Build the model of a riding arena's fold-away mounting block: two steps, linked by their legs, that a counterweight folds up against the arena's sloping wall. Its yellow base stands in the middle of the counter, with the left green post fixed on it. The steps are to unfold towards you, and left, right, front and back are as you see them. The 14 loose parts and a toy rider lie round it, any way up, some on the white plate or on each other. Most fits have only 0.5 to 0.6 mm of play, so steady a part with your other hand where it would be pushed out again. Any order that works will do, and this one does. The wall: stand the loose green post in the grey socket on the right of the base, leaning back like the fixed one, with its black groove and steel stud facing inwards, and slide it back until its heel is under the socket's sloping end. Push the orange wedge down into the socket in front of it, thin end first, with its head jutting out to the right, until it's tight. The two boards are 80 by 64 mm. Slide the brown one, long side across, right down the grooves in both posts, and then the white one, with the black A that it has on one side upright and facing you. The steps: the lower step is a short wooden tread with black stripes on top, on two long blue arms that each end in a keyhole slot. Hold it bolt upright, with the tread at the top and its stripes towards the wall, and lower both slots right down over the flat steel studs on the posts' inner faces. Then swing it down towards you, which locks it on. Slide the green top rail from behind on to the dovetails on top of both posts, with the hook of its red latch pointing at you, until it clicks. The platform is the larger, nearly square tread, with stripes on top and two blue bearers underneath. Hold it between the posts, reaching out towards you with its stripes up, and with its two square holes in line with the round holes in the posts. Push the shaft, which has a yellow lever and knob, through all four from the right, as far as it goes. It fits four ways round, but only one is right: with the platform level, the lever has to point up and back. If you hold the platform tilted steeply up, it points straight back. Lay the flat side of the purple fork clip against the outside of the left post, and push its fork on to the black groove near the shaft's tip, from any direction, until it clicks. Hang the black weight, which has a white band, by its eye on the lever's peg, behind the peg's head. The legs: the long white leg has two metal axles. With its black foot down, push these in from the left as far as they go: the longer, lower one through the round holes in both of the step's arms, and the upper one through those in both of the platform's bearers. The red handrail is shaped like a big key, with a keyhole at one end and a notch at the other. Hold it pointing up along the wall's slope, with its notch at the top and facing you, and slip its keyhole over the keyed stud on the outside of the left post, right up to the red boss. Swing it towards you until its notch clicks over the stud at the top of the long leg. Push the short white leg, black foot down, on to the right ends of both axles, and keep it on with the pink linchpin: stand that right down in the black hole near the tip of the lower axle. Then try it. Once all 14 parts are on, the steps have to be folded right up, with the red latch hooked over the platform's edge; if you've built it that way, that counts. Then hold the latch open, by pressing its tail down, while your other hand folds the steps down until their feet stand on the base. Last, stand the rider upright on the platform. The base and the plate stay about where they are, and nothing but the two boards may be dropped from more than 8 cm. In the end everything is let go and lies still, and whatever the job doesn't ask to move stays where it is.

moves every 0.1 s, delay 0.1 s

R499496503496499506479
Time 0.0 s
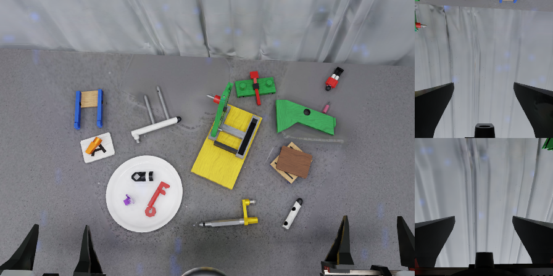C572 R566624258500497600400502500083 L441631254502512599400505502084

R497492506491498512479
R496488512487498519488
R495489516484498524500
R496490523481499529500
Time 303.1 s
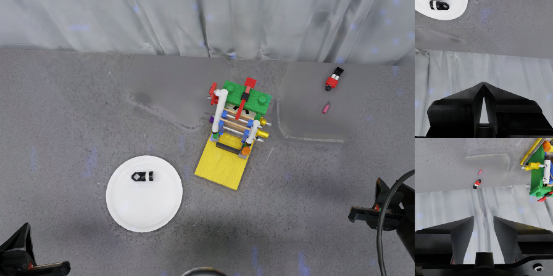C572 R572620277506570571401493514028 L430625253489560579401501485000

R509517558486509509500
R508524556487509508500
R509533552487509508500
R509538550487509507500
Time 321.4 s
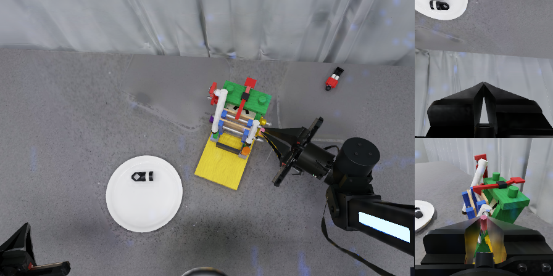C572 R530656305423524559560498580009 L430625253489560579401501485000

hold
R499501500
R499502500
R499502500
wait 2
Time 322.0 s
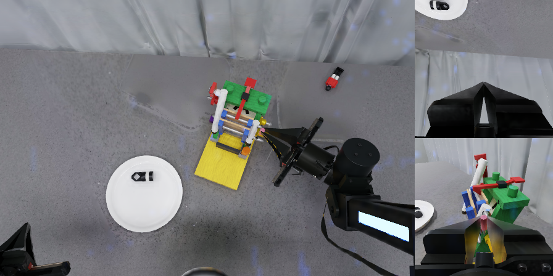C572 R530657305423524559560498580009 L430625253489560579401501485000

hold
R497500498498499500492
R496498497496498499492
R495497497495498499492
R495498496496497499492
R496502496497499500492
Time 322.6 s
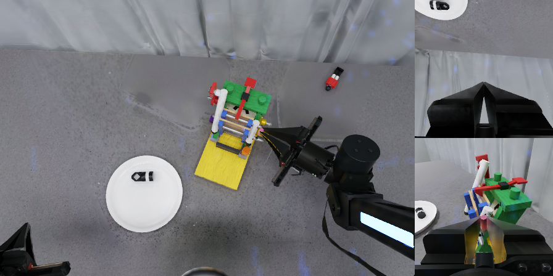C572 R529656305422527556559501581009 L430625253489560579401501485000

R498503496499500502492
R499503498
R500503500
R500503500
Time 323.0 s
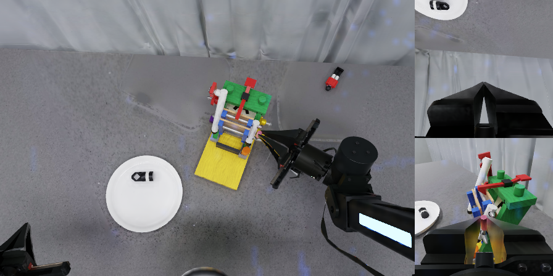C572 R528657304422526556559502581009 L430625253489560579401501485000

R500504500
R500504500
R500505499
R500505500
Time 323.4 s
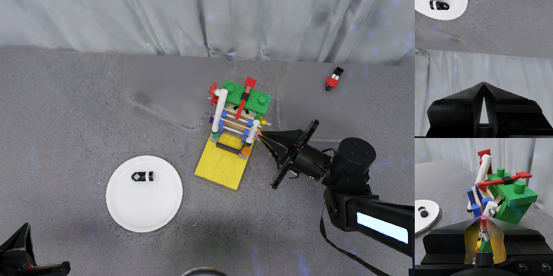C572 R528658304422526556559502581009 L430625253489560579401501485000

R500505500
R500504500
R500504500
R500504500
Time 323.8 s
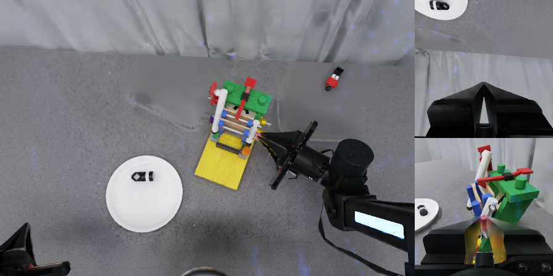C572 R528660304421526556559502581009 L430625253489560579401501485000

R500504500
R500504499
R500504499
R500504499
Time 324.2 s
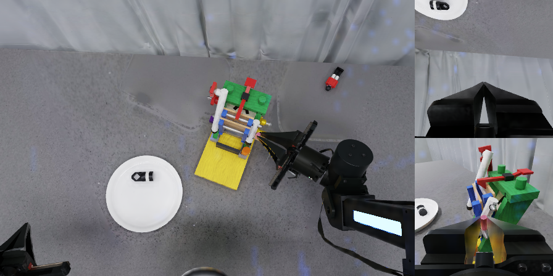C572 R528660304421525556558501581009 L430625253489560579401501485000

R500504499
R500503499
R500503499
R500504499
R500503500
R500503500499500500519
R500502499499500500519
R500501499499500500515
R500494502
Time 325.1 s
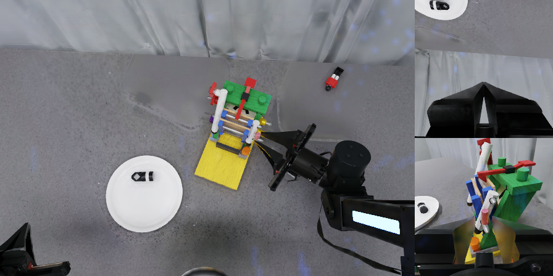C572 R528662303422528556559504581026 L430625253489560579401501485000

R500495502
R500496501
R500497501
hold
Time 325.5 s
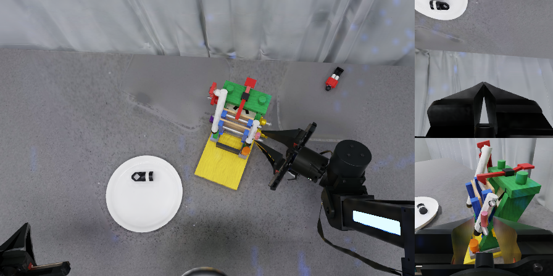C572 R528661304422527556559503581027 L430625253489560579401501485000

hold
R505498495
R510497492
R511497492
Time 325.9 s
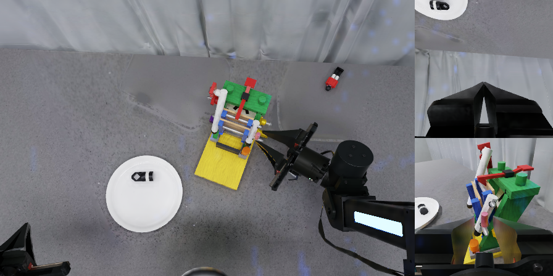C572 R531660302422526556559503581027 L430625253489560579401501485000

R508498493
R506499494
R506499494
R506500494
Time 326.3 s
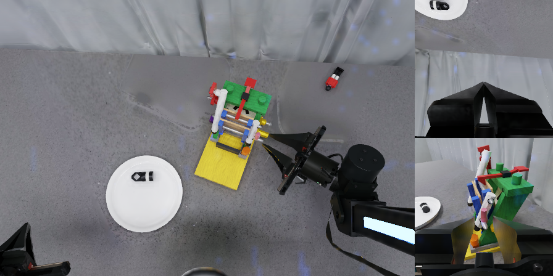C572 R533659300421526556559503581027 L430625253489560579401501485000

R506499495
R506500495
R504500496
R501501498
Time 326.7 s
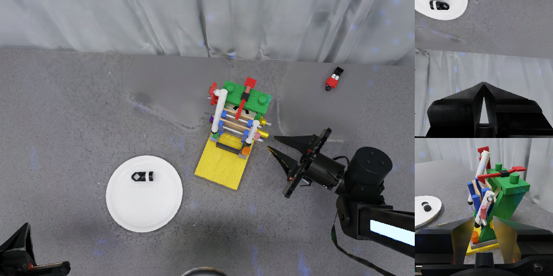C572 R535659299421526556559503581027 L430625253489560579401501485000

hold
hold
R502496501505500494500 L503503506497497494540
R505490502510501488500 L507505511495495487540
R509484504516502481500 L511509518491491480540
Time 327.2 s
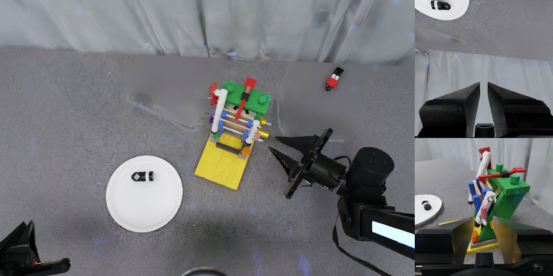C572 R536656299423527558558494581027 L431626256490563577402506482030

R511483504518502476500 L514511521489489476520
R514482501520501471500 L518517525486486473507
R515481499522500467500 L521521527484483471500
R516482496521499464500 L523526528481480471500
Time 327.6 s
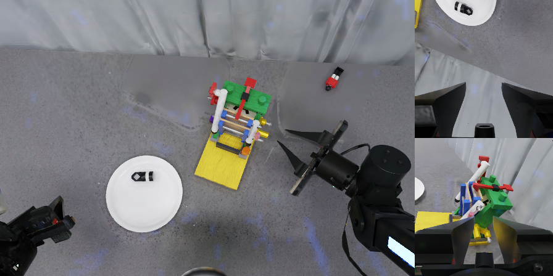C572 R540647300433533566551456574027 L436632265501577564413532463050

R518482494521499463500 L524529528480479472500
R518483490519498462500 L524535526479477475500
R519484488518497461500 L525539525477476477500
R519486485516496460500 L526543522476474479500
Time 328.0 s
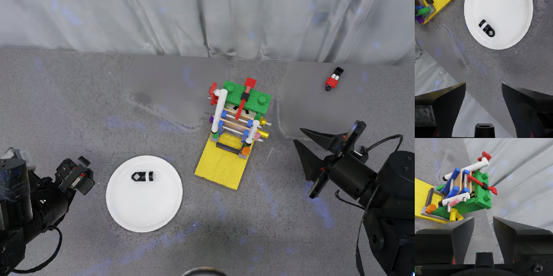C572 R546638297447540575521421557027 L445645277514589544440543432050

R520486483514495459500 L527547519475473481500
R521487480512494459500 L526552513474472485500
R521488478511494458500 L526554510474472487500
R521490475510493458500 L523553505475474490500
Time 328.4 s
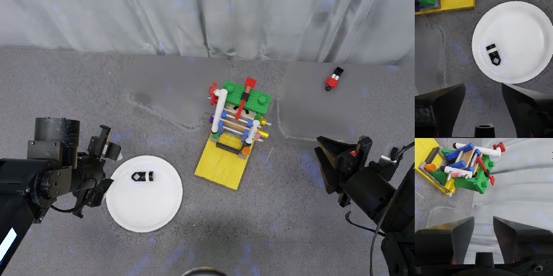C572 R552632289463547580477412541027 L455663284523595522476528407050

R521491473508492458500 L521550501476476493500
R521492471506491457500 L517543498480480496500
R522492470505491457500 L514539495483484497500
R522494467502490457500 L510531494489491499500
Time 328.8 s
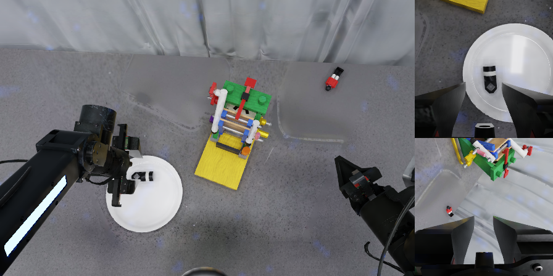C572 R559628279479553583432431527027 L463679286527596507502506400050

R521495466501490458500 L507527494494496500500
R520497467499490461500 L502516495497498501500
R519498469498491464500 L500509495
R516499473498492470500 L499505494
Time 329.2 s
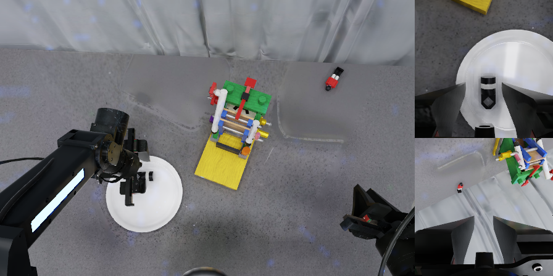C572 R566626267495557582406470515027 L465684286528596505505504400050

R514499476498493474500 L499505493
R511499482498495479500 L499506493
R510498485498496483500 L498505493
R507498492499498490500 L498504494
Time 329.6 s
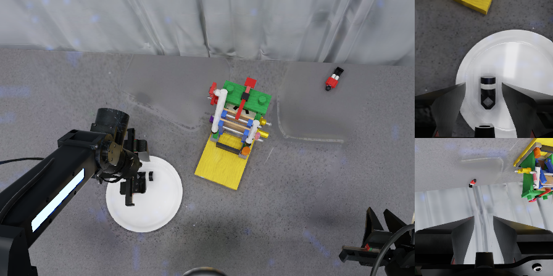C572 R569626260504559581400496508027 L465685286528596504506503400050

R504498497500499495500 L499503495
R502497500 L499502497
R502496500 L499501499
R502496500
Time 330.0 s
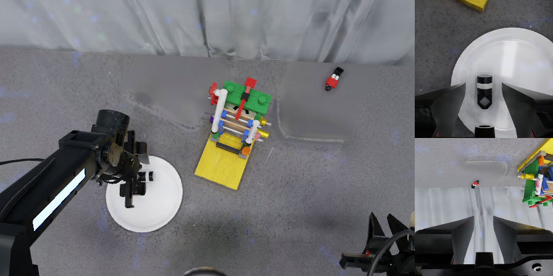C572 R570627259505560580400499506027 L464686285527596503506501400050

R502497500
R502497500
R501498500
R501498500
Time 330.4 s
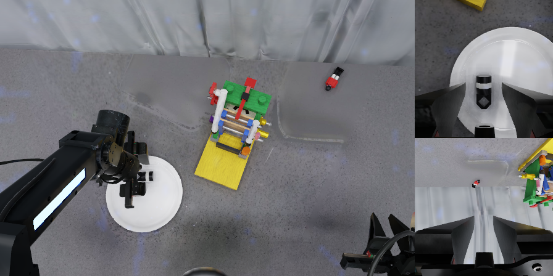C572 R570626259505559581400500507027 L464686285527596502506501400050

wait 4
L502506499
L503510499501501500500
L503512500
L503510501
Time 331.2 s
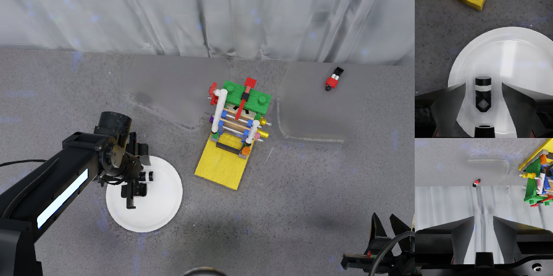C572 R570626259506559581400500507027 L465688284527596502505501400050

L502507501
L502506500
L502507500
L502508500
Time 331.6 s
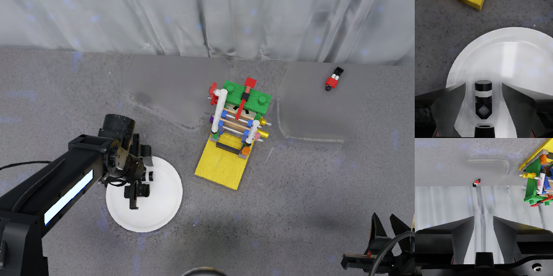C572 R570626259506559581400500507027 L466691285527596503505502400050

L502507500
L501504501
hold
hold
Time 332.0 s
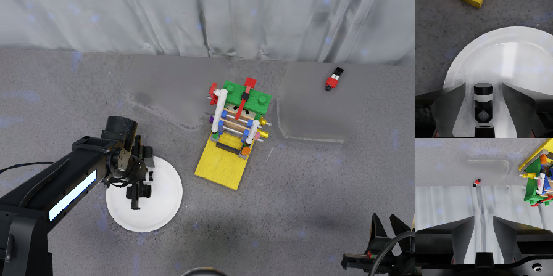C572 R570626259506559581400500507027 L466693285527596503505502400050

hold
hold
L500500500500500500460
L500500500500500500460
L500500499500500500463
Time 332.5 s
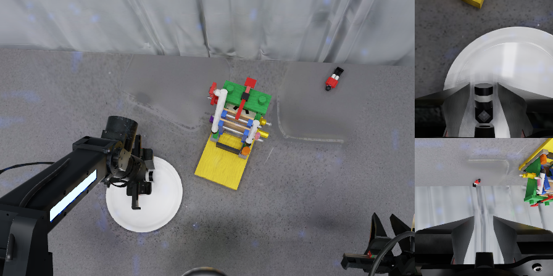C572 R570626259506559581400500507027 L466693285527596503505502400024

L500500499500500500477
L500500500500500500477
L500500500500500500477
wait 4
R500500500500500500513 L500487500
